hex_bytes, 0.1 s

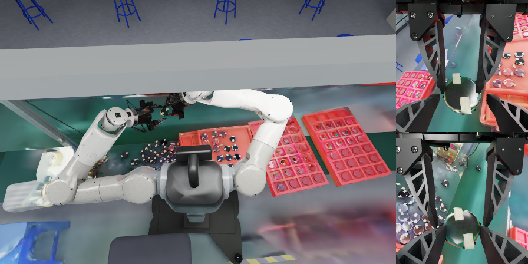R -151 840 554, -66 75 4, -34 -34 87, 39. L -177 842 544, 67 57 48, 34 34 -88, 57. Camera 1253, 0 89 46, 100 0 0

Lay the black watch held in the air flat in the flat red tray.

75F81E7EE800800800FFF8008008008008008004B5
